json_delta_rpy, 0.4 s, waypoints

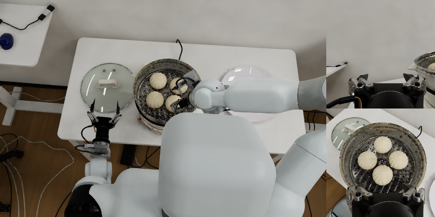R 428 -15 270, 33 24 -91, 59 -81 0, 89. L 427 294 229, 100 5 -5, 4 -98 -19, 90. Camera -49 31 1309, 39 2 -92, 7 -100 0

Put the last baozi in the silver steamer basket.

{"right": {"position": {"x": -7.1, "y": -5.5, "z": 11.7}, "rotation": {"roll": 0.2, "pitch": -0.2, "yaw": 0.0}, "grip": 1.00}}
